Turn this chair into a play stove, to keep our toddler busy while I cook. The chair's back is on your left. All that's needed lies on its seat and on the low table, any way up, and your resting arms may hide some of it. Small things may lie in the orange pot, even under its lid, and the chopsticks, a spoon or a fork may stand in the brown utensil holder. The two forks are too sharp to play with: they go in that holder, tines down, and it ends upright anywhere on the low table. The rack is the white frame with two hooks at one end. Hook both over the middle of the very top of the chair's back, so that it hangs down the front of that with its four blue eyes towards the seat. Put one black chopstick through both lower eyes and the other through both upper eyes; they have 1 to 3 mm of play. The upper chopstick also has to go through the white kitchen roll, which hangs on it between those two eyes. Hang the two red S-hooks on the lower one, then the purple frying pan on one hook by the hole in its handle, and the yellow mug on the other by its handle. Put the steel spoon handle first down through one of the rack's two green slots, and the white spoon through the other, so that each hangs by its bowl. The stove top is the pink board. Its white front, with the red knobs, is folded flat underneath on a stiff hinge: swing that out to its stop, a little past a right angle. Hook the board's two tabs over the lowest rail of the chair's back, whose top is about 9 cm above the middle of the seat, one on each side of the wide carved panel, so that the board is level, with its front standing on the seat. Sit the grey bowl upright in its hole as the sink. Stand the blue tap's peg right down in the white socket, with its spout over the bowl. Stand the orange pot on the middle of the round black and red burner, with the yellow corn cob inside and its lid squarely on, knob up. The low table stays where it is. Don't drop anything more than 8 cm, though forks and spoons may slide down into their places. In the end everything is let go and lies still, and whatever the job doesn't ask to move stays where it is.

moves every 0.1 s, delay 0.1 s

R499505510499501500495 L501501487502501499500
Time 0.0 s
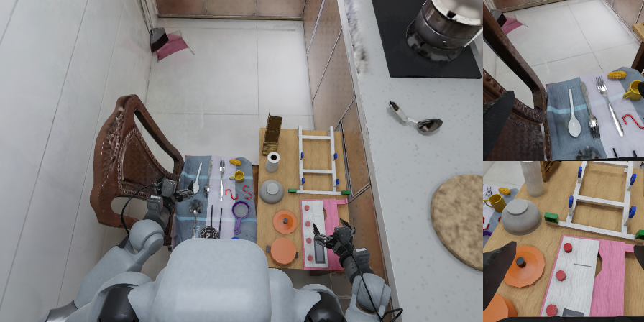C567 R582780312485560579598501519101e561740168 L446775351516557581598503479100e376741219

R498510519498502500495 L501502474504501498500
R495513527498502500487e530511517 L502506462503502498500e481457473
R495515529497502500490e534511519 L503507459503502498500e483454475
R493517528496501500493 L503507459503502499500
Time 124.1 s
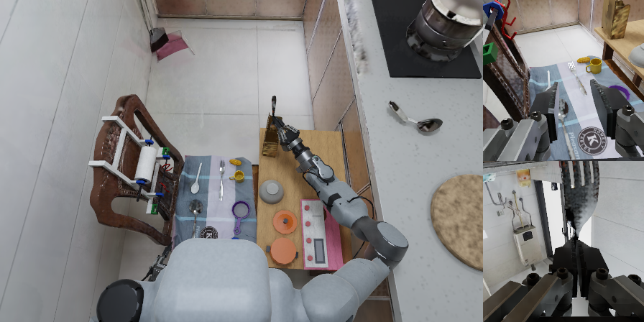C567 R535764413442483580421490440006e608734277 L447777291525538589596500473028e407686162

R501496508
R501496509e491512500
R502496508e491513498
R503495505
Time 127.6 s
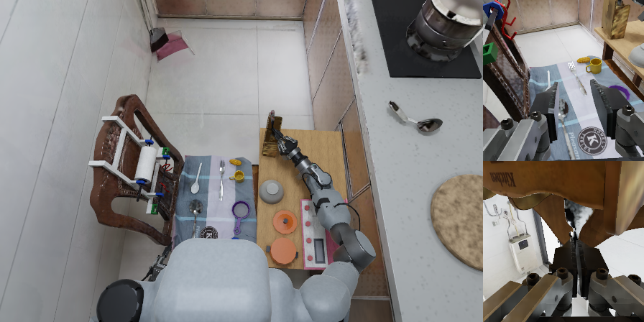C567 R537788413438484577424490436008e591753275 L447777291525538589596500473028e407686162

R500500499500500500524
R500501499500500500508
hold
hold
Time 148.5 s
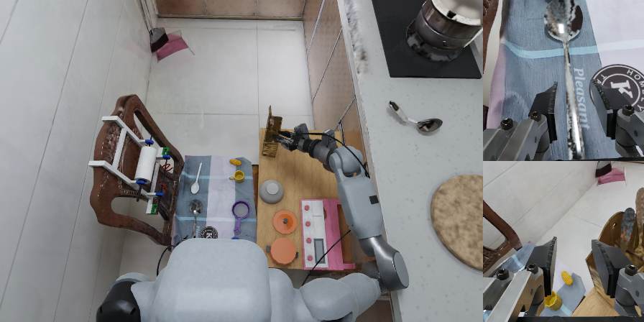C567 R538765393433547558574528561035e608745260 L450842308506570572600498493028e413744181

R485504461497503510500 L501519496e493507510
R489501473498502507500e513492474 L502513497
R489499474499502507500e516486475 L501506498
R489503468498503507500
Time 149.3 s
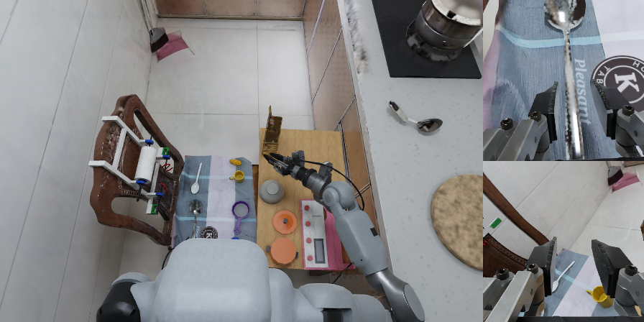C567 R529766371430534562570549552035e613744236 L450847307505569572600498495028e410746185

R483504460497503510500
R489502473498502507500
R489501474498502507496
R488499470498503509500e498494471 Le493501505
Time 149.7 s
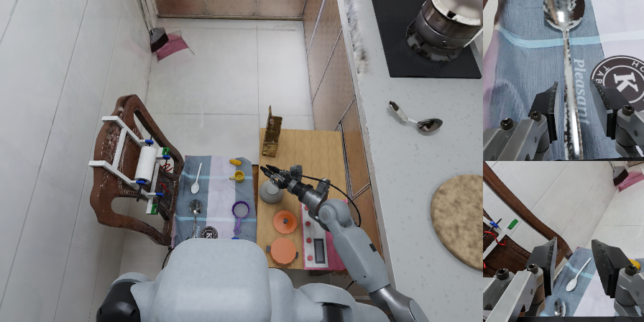C567 R525767359429528565566558548034e615741225 L450847307505569572600498495028e410746185

R484502461497503511500 Le493501505
R489501473498502507500
R488501474498502507500
R488498470498504510500
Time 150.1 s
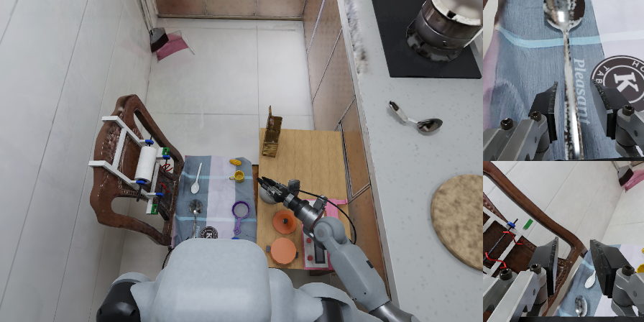C567 R522768348429522567561566543032e613739214 L450847307505569572600498495028e408746186

R484502462497504512500
R488501473498502508500
R489500474498502507500
R489498473498503508500
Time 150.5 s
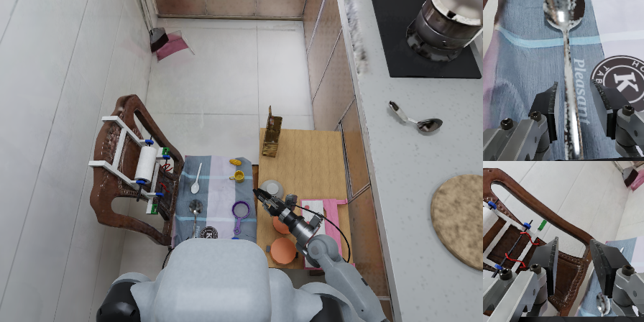C567 R517768337431515570554575538032e610737203 L450847307505569572600498495028e408746186

R487501471498502508500e484497471
R489500476498502507500e485499476
R494500484499502505500
R494498487499501504500
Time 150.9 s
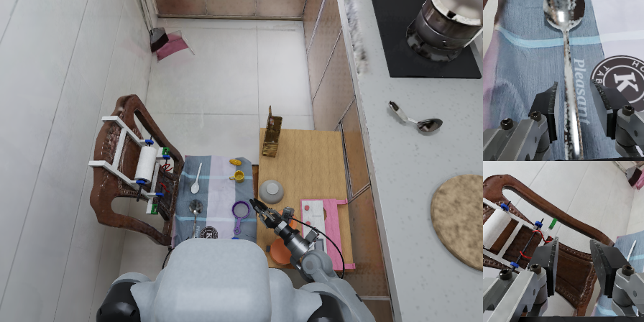C567 R514769327432510573549580534032e605736194 L450847307505569572600498495028e408746186

R494499488499501504500
R494499489499500504500 Le496501503
R495500490500500503500 Le496501503
R496499492
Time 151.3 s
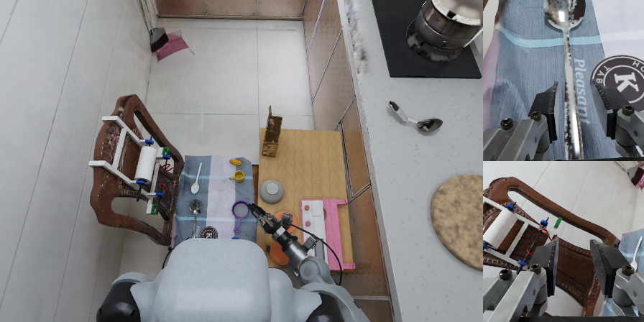C567 R512768323433507574545583533032e603735191 L450847307505569572600498495028e408746186

R496501492499501502500
R497500493
R496498493499500503500
R496498495
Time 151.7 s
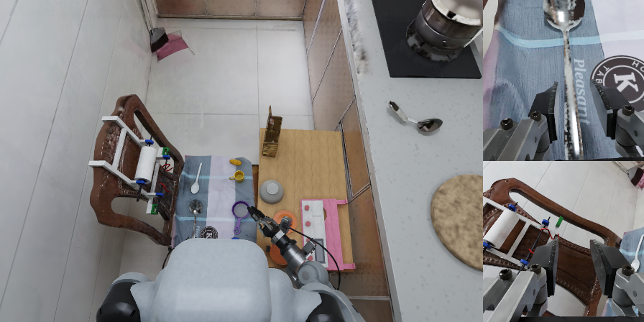C567 R512769321434507574544584532032e602734189 L450847307505569572600498495028e407746187

R497498497
R498498498
R499498499
R499498499
R499498499
R499498499
R499498499
R499498500
hold
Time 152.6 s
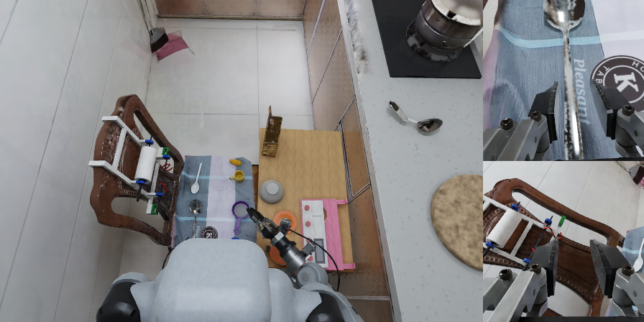C567 R511769320433506574543585531032e602733188 L450847307505569572600498495028e407746187

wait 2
L499508508
L499516515
L500513513
L501511511500500501500
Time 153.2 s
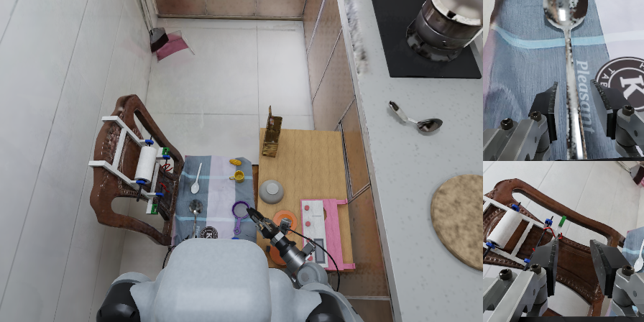C567 R511769320433506574542585531032e602733188 L450850310505569572600498495028e408749189

L502511511
L501511512
L501509509
L501507506
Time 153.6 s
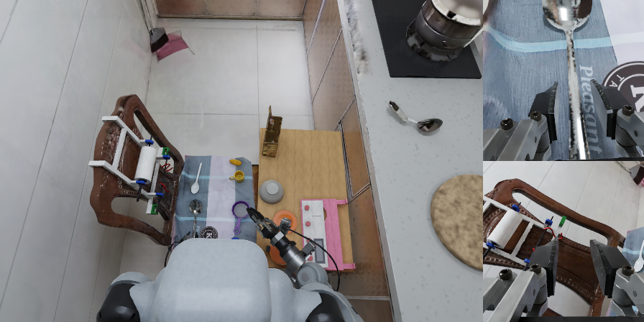C567 R511769320433506574542585531032e602734188 L450854314504569572600499495028e410753193

L502505505e497504508
L502505505e496504509
L501505506
L501505505
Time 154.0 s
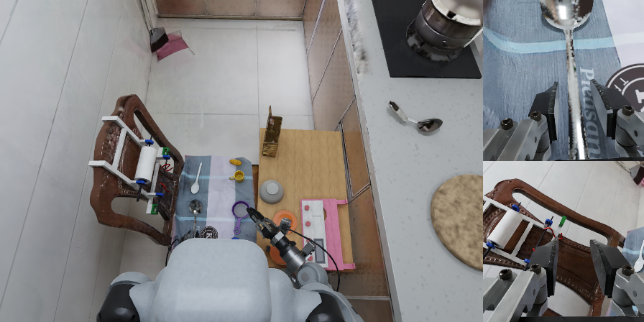C567 R511769320433506574542585531032e602734188 L450856317504569572600499495028e409755196

L500506504
L499506501499500500472
L499505498499500500472
L499504497499500500482
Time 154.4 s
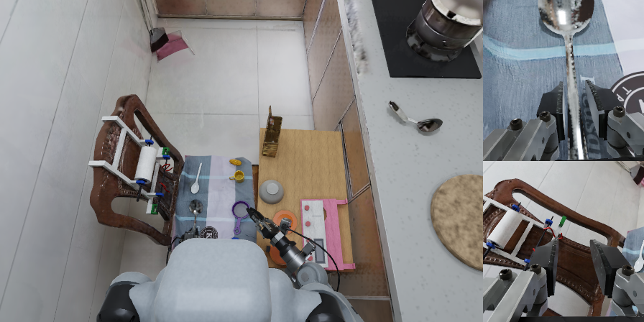C567 R511769320433506574542585531032e602734188 L450857319504569573600499495014e409756198

L500502498500500500492
L500502498499500500492
L500502498499500500492
L500502498
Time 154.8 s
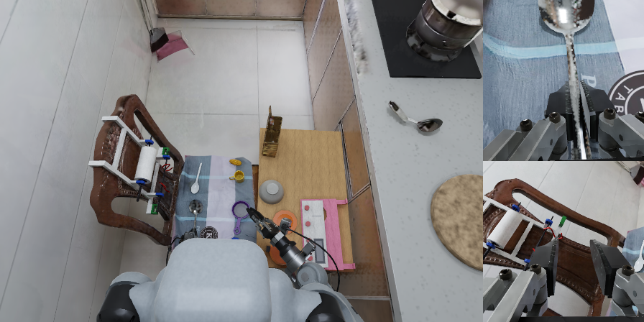C567 R511769320433506574542585531032e602734188 L450857319504569573600499495009e410756197

L500502498
L500502498
L500502498
L500502498
L500502498
L500502498
L500502498
L500502498
L500501498
L500501498
L500501498
L500501498
R491501510 L500490498
R483502520 L500479499
R478501527 L501469504503500502492
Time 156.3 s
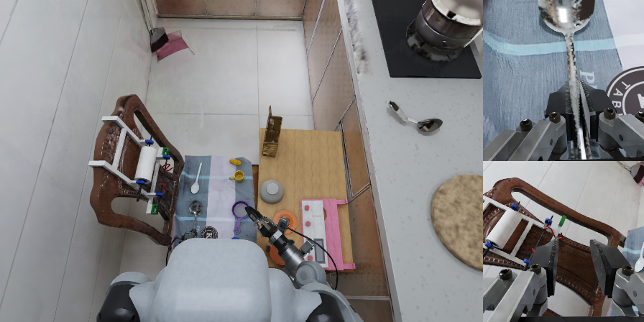C567 R509769322433506574542585531032e601737190 L450857317504570571600499495009e409755197

R477502528 L503463511507501504492
R476502529 L506465509507502504492
R484502520 L505476506505501502492
R485502518e482521512 L507475510509502506492
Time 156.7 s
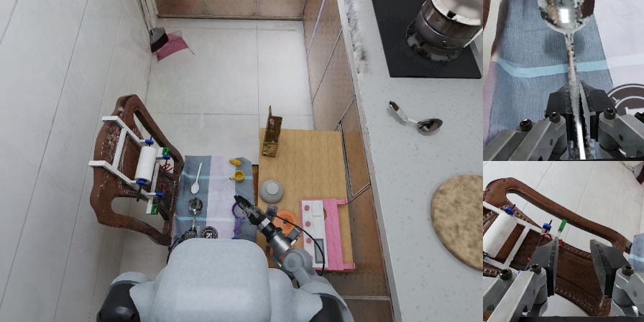C567 R500769332433506574542585532032e594749198 L451846318502567574600504494009e408752194

R483504521e479524515 L510469514514503510492
R488501516 L515466514515504511492
R497501507 L515468513515504511492
R500503501 L514467514515504511492
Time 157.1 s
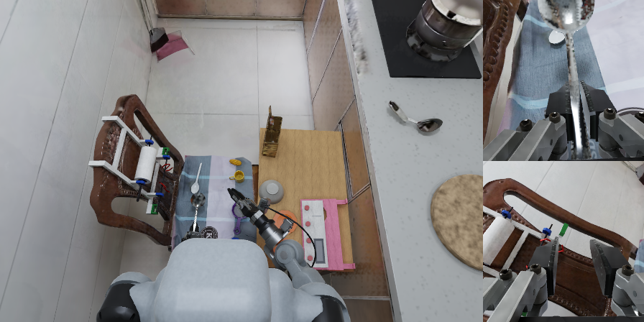C567 R494769338433505574542585532032e589756202 L454836322496553585597521491009e409753194

R500502501 L514468513515504511492e499507511
R501502500 L514467514516504512492e499508513
L515467514515504512492
L514468514515504511492
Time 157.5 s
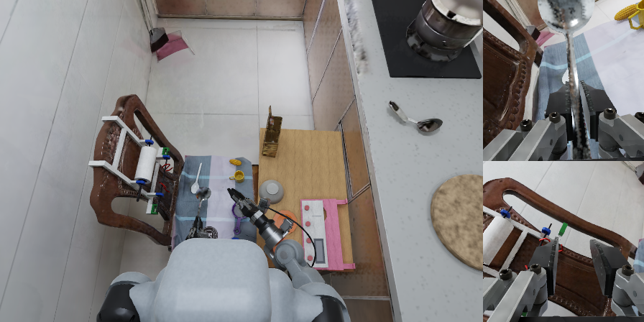C567 R494770338433506574542585532032e589756202 L458824326493534594591540492009e409755197

L514467514515504511492
L513468513515504512492
L514467513515504512492
L514467513515504511492e496509519
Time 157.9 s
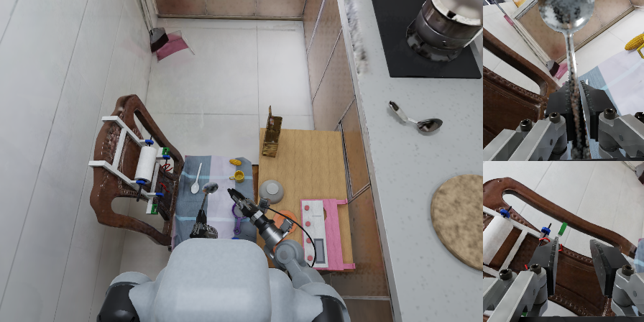C567 R494770338433506574542585532032e589756202 L463812330494514599582557497009e410758201

L513466513516504511492e495509520
L514466513516505512492
L513468513515505512492
L512467513515504512492
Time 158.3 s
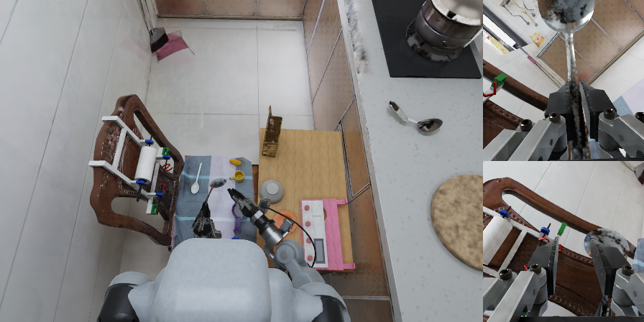C567 R494770338433506574542585532032e589756202 L468800334499493600570571505009e409761207

L512466513516504512492
L513466512516505512492
L511469511514504511492
L507478508509502506492
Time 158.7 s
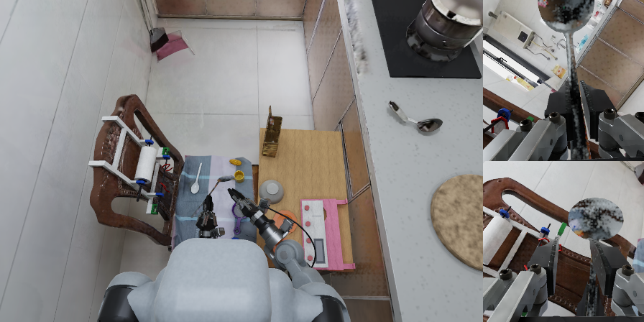C567 R494770338433506574542585532032e588756202 L473789338508475596557581517009e407763214

L507481507508502505492
L507480506509503506492
L506480507509503505492
L505483505507502504492
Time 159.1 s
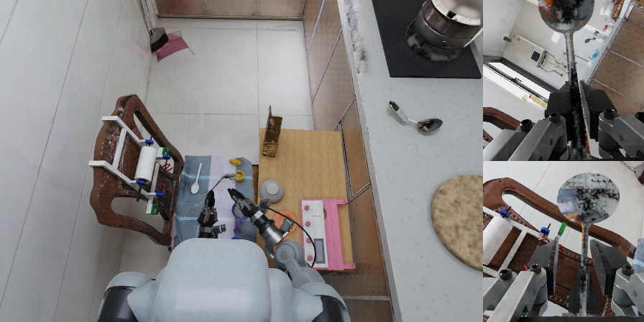C567 R494770338433506574542585532032e588756202 L475782341513466593550583524009e406764218

L505487504505502503492
L504488503504502502492
L503488503504501502492
L504489503504501502492
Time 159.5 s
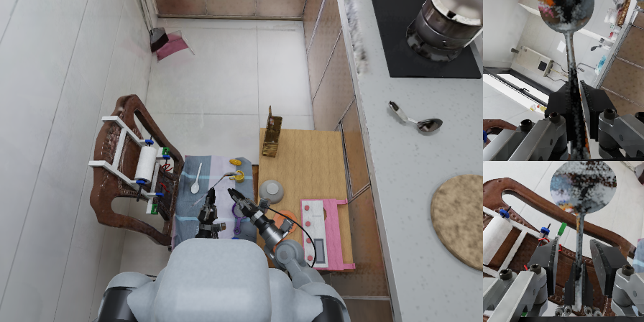C567 R494770338433506574542585532032e588756202 L476779342517462591546585527009e405764221

L504488503504502502492
L504489503505502502492
L503490502504501502492
L503492502
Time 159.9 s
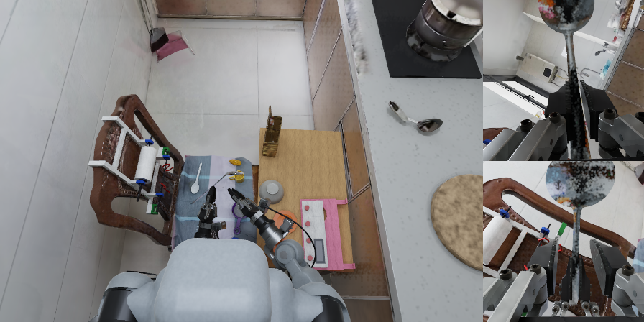C567 R494770338433506574542585532032e588756202 L477777343519459589543585530009e404765222

L502493501
L502493501
L502493501
L502494501
L502494501
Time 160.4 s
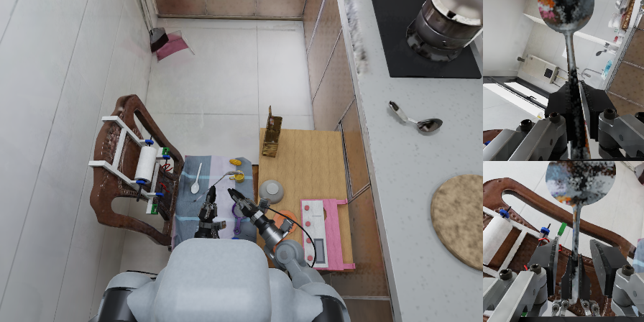C567 R494770338433506574542585532032e588756202 L477777343519458589542585531009e404765222

L501495500
L501496500
L501496500
L501497500
L501497500
L501497500
L501496500
L501496500
L501497500
L501497500
L501498500
L501498500
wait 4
R492501509
R485503516500501501500
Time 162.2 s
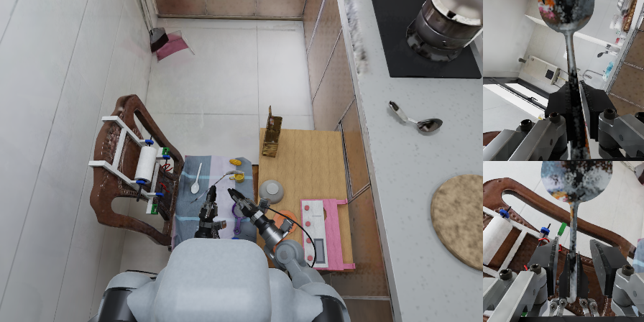C567 R494770339433506574543585531032e588757203 L478776343520457588543585531009e404765223

R487502512
R489502509
R490502511
R488501511
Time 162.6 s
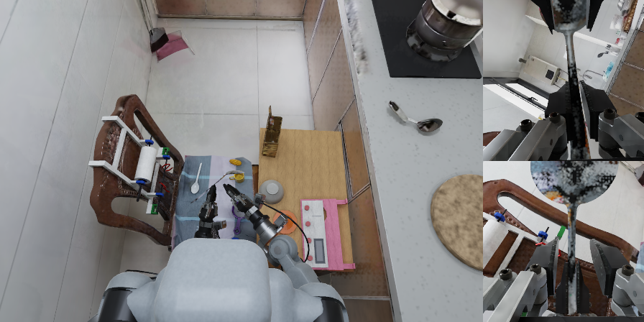C567 R490771343434505575542585531032e583761206 L478775343520457588543585531009e404765223

R490502509
R493501506
R495501505
R495501504
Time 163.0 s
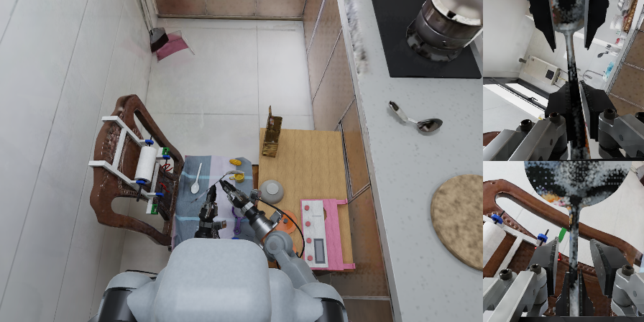C567 R487771347434505575542585531032e580764210 L478775343520457588543585531009e404765223

R494501504
R494501505
R495501505
R496501504
